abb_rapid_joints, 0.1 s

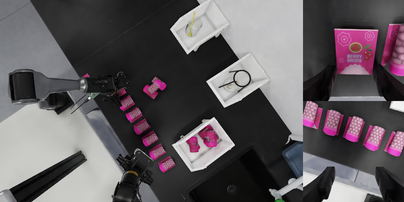R joints 41 70 -52 -2 67 24, 179 -154 148, 19 10 -98, 32 -95 -3, 60. L joints -27 101 -54 -4 54 -22, 236 166 21, -11 1 -99, -5 -100 -1, 53. Camera 336 -26 935, 4 6 -100, 82 -57 0
T_ROB_R: MoveAbsJ [40.7,69.6,-52.4,-2.5,66.7,24.1], vmax, fine, tool0;
T_ROB_R: g_MoveTo 60.0;
T_ROB_L: MoveAbsJ [-26.6,101.5,-53.6,-3.8,53.5,-21.8], vmax, fine, tool0;
T_ROB_L: g_MoveTo 53.0;

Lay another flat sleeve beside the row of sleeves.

T_ROB_R: g_MoveTo 59.7;
T_ROB_L: MoveAbsJ [-26.0,101.6,-53.7,-4.3,52.5,-21.3], vmax, fine, tool0;
T_ROB_L: g_MoveTo 48.7;
